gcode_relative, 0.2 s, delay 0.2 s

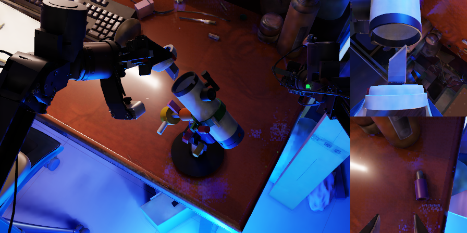R 546 -273 94, 67 0 -75, -24 -95 -21, 33. L 412 55 348, 44 -75 -50, 38 66 -65, 55. Camera 2 -4 879, 48 4 -88, 2 -100 -3

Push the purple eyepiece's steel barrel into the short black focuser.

T1 G91 G1 X2.8 Y-4.3 Z-7.4 A-2.4 B1.0 C1.3 S33.7
T2 G91 G1 X-0.6 Y-0.8 Z0.0 A0.0 B0.0 C0.0 S15.1
